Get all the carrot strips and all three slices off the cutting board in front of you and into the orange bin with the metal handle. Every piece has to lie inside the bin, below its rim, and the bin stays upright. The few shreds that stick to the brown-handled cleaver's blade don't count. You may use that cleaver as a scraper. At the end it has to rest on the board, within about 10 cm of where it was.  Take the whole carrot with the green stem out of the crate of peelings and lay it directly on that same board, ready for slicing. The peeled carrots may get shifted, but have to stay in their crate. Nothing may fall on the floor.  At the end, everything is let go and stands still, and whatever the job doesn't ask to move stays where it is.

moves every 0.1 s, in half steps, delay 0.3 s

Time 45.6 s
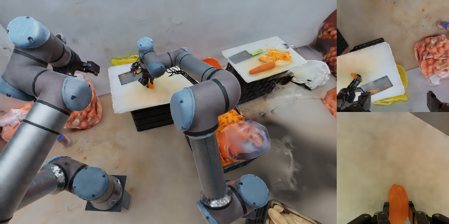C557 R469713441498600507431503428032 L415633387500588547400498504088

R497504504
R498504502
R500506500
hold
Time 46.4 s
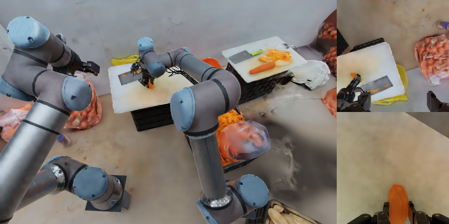C557 R470713441498600507431503428032 L415633387500588547400498504088

R500476498
R501466496
R500454498
R500442500
R500446500
R498452500
R498464500
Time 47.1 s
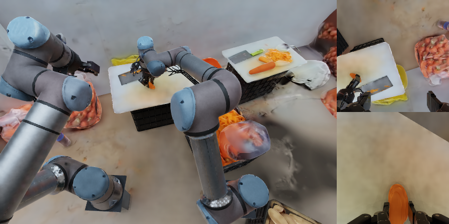C557 R470710441498600506431503428032 L415633387500588547400498504088

R498472500
R498480500
R498484500
R498486500
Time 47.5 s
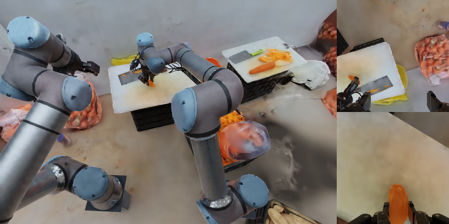C557 R470706441498600506431503428032 L415633387500588547400498504088

R498488500
R498488502
R498492500
R500494500
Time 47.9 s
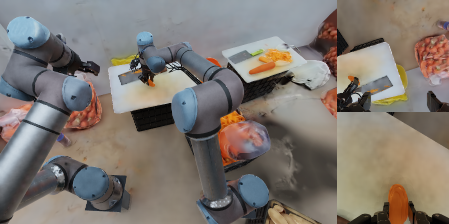C557 R470705441498600506431503428032 L415633387500588547400498504088

R500498500
hold
hold
hold
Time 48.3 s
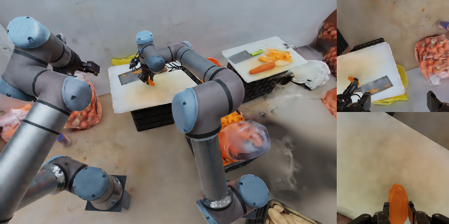C557 R470704441498600507431503428032 L415633387500588547400498504088

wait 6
R519502509500498500490
R536502518500494500490
R579502539498486500490
R616498559498476500490
R653494578498466500490
R678490590498456498490
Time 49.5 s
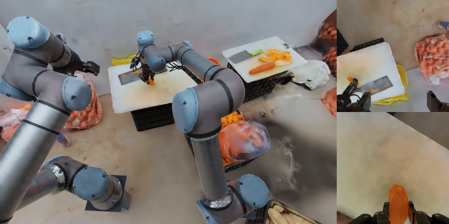C557 R472705442498600506432503427032 L415633387500588547400498504088

R695492597498448498490
R703490600498440498490
R708490601496436497490
R710490603496432497490
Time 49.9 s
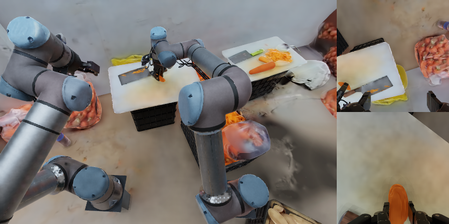C557 R488705450498600505441503419032 L415633387500588547400498504088

R710496601497430495490
R713496600497428495490
R713496598497428495490
R716498594497430495490
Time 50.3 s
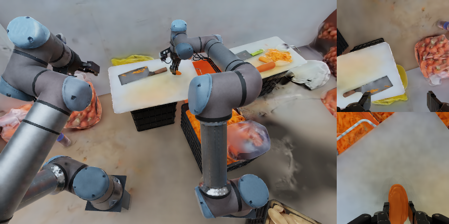C557 R515703464498600503468502405032 L415633387500588547400498504088

R718498590496432497490
R719500586496436497490
R718508582496442497490
R714518578496448497490
